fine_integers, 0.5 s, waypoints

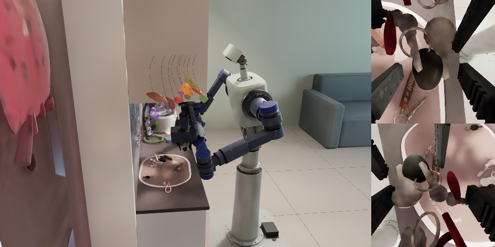R 371 49 105, 26 65 -72, 94 -35 2, 63. L 366 94 105, -8 -37 -93, -99 11 4, 50. Camera 534 1778 871, -9 -93 -34, -100 10 0
37135,4924,10472,-21151,-14795,-8771,6294,36604,9367,10543,18866,-20872,3205,5027

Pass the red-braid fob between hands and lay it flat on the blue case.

36058,2669,13378,-21142,-14788,-8785,2240,36882,11147,15153,18873,-20852,3195,4960
